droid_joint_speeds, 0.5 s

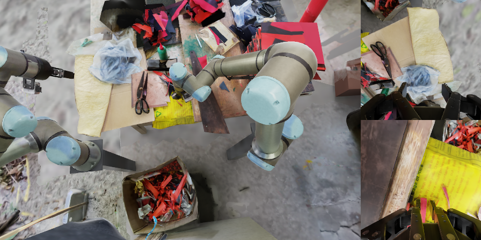R joints 133 -67 120 -142 -95 23, 283 -63 -16, 3 -9 -100, -35 93 -9, 21. L joints 47 -140 128 -99 -81 -23, 298 432 315, 35 -11 -93, 31 95 0, 71. Camera -164 -9 1043, 28 -2 -96, -11 -99 -1

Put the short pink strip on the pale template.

[0.00, 0.02, 0.01, -0.03, 0.00, 0.00, 0.76, 0.00, 0.00, 0.00, 0.00, 0.00, 0.00, 0.18]
